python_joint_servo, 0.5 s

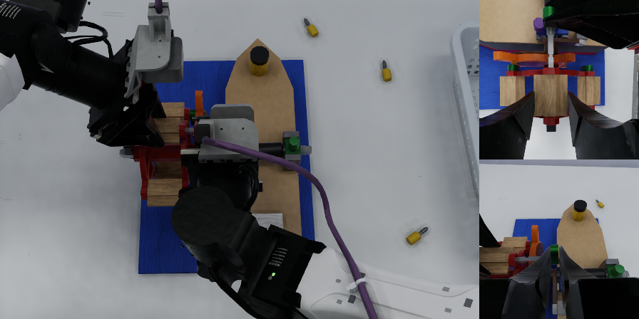R joints 65 98 57 29 62 10, 314 23 191, 99 5 -10, 5 -100 1, 9. L joints -16 102 89 -63 49 62, 318 103 177, -5 -78 -62, -99 -4 13, 35. Camera 4 4 860, 37 0 -93, 2 -100 1
right.servo_j([1.137, 1.709, 0.994, 0.499, 1.080, 0.181])
right.gripper.move(0.009)
left.servo_j([-0.273, 1.773, 1.562, -1.105, 0.863, 1.081])
left.gripper.move(0.035)

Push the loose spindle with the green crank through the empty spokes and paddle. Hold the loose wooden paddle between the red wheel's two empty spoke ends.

right.servo_j([1.152, 1.741, 1.035, 0.468, 1.099, 0.189])
right.gripper.move(0.000)
left.servo_j([-0.273, 1.771, 1.562, -1.101, 0.863, 1.081])
left.gripper.move(0.000)
